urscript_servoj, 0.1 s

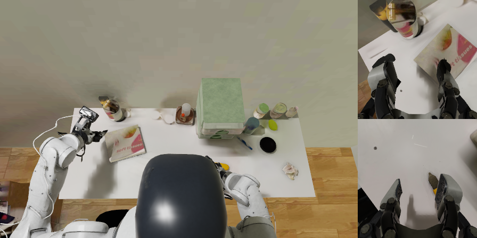R joints -114 -64 93 -140 -58 -32 61, 281 -134 77, 46 57 -68, 78 -62 1, 60. L joints 89 -38 -102 -119 33 -14 -64, 441 337 176, 64 -28 -72, -48 -87 -9, 66. Camera 76 -2 1171, 38 -2 -92, 0 -100 2
servoj([-1.9891, -1.1171, 1.6178, -2.4475, -1.0209, -0.5503, 1.0629]) # right
rq_move(127) # right
servoj([1.5563, -0.6561, -1.7836, -2.0714, 0.5716, -0.2409, -1.1094]) # left
rq_move(115) # left

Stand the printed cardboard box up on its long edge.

servoj([-1.8147, -1.2047, 1.2873, -2.4111, -1.2099, -0.4546, 1.1711]) # right
rq_move(149) # right
servoj([1.5693, -0.6294, -1.7871, -1.9867, 0.5507, -0.3496, -1.0919]) # left
rq_move(138) # left
